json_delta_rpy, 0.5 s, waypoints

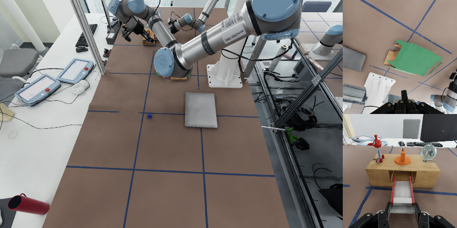R 526 -512 31, 80 4 -59, 4 -100 0, 52. L 548 40 342, -54 -28 -79, 46 -89 0, 0. Camera 378 1109 1013, 2 -58 -82, -100 -4 -1

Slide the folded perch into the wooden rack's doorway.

{"right": {"position": {"x": 32.9, "y": 1.9, "z": 0.1}, "rotation": {"roll": 0.1, "pitch": -0.1, "yaw": 0.0}, "grip": 0.14}, "left": {"position": {"x": 0.2, "y": 0.2, "z": 0.2}, "rotation": {"roll": -0.1, "pitch": -0.1, "yaw": 0.0}, "grip": 0.00}}
